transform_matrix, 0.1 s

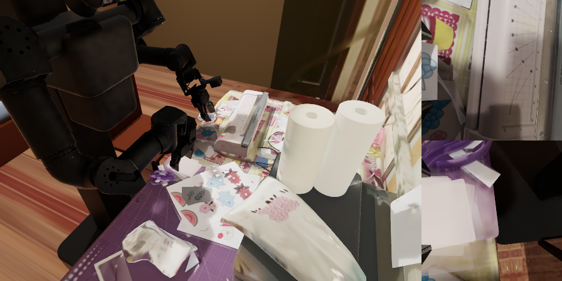R 183 95 30, -7 1 -100, 12 99 0, 75. L 163 392 63, 45 9 -89, 19 -98 0, 69. Camera 597 -502 754, -33 69 -65, 90 43 -1
right matrix: -0.990 0.124 -0.073 0.183 0.124 0.992 0.007 0.095 0.073 -0.003 -0.997 0.030; gripper: 0.075
left matrix: 0.871 0.186 0.454 0.163 0.163 -0.982 0.090 0.392 0.463 -0.004 -0.886 0.063; gripper: 0.069

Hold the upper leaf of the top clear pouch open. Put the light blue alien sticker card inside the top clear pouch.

right matrix: -0.939 0.285 -0.194 0.185 0.279 0.959 0.056 0.099 0.202 -0.001 -0.979 0.040; gripper: 0.069
left matrix: 0.889 0.057 0.454 0.160 0.050 -0.998 0.027 0.351 0.455 -0.001 -0.890 0.068; gripper: 0.062
